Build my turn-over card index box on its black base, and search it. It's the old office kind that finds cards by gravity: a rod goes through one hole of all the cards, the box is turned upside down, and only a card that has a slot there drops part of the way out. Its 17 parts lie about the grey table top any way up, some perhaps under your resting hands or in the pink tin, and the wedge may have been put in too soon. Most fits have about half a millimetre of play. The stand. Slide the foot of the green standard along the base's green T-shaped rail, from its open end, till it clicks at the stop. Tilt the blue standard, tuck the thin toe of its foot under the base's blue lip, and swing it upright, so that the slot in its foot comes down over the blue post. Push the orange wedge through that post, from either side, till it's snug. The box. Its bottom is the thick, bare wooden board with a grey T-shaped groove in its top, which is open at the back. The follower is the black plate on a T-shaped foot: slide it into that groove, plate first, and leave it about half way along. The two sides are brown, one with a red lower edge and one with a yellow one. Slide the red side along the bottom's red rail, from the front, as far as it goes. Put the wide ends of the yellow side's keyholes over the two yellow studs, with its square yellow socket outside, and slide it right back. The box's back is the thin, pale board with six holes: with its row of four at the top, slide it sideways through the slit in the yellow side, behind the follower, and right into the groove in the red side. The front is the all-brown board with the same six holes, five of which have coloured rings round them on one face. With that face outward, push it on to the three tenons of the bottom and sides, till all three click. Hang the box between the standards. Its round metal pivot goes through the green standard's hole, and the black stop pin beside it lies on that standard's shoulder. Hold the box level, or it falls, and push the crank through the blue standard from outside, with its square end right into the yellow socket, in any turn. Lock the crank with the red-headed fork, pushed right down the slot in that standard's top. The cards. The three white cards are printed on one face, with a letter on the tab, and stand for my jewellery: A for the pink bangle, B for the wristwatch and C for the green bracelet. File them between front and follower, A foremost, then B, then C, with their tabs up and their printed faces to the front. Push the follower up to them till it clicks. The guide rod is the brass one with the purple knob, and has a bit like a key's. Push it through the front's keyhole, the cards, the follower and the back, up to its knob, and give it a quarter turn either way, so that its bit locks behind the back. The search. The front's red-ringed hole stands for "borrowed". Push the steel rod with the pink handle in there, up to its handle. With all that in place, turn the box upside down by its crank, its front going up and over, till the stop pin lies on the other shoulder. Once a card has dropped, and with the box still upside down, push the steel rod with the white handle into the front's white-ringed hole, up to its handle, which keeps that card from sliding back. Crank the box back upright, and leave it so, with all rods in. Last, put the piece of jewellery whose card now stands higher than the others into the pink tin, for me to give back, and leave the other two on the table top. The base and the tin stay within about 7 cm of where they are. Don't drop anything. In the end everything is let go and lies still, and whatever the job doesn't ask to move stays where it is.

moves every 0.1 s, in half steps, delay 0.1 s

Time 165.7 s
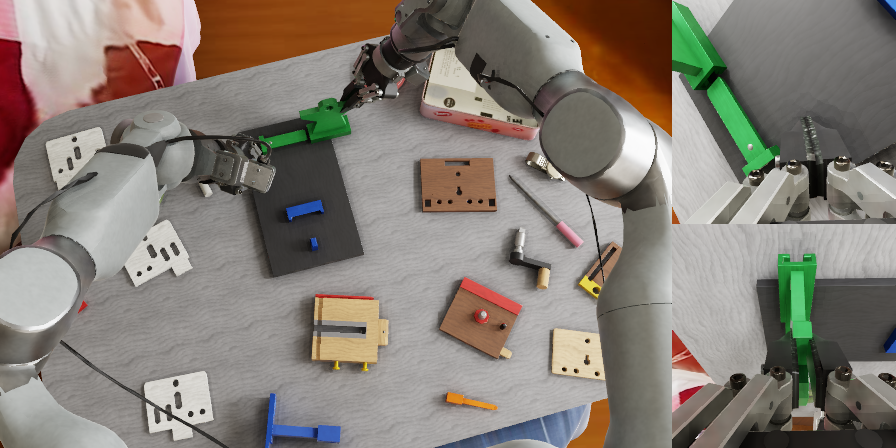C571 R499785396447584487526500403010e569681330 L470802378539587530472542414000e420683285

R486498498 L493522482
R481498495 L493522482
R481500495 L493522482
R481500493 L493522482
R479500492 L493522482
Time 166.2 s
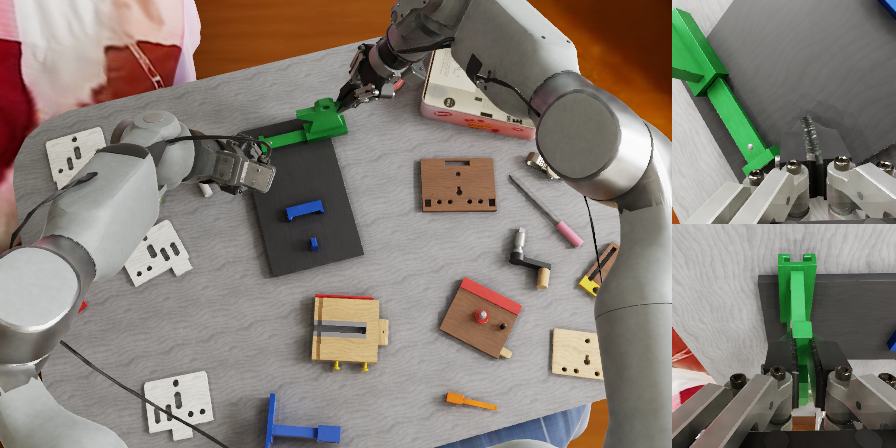C571 R497785396447584487525500403010e568681330 L470802378539587530472542414000e420683285

R475500492 L493522482
R475500492 L493522482
R475500492 L493522482
R475500492 L493522482
R475500492 L493522482
R475500492 L493522482
R475500492 L493522482
R475500492 L493522482
R477500492 L493522482
R477500492 L493522482
R475500492 L493522482
R475500492 L493522482
R477500492 L493522482
R477500492 L493522482
R475500492 L493522482
R483500493 L493522482
R491500496 L493522482
R491500496 L493522482
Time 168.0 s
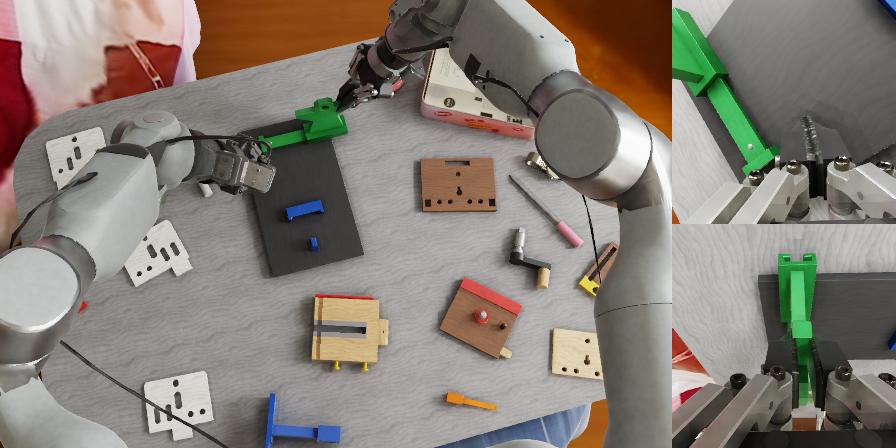C571 R497784396448584487525500403010e568680330 L470802378539587530472542414000e420683285

R494500497 L493522482
R500500500 L493522482
R504500501 L493522482
R508500501 L493522482
R510500502 L493522482
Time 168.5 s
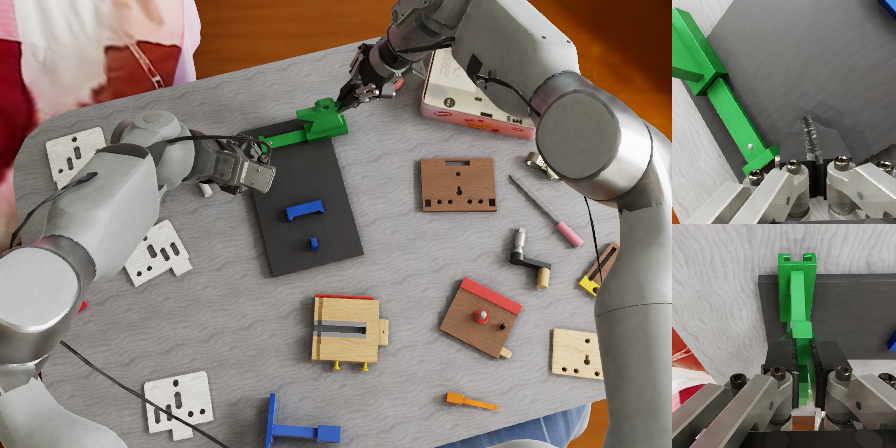C571 R498785396447584487526501403010e569681330 L470802378539587530472542414000e420683285

R508500501500500502491 L493522482
L493522482
L493522482
L493522482
L493522482
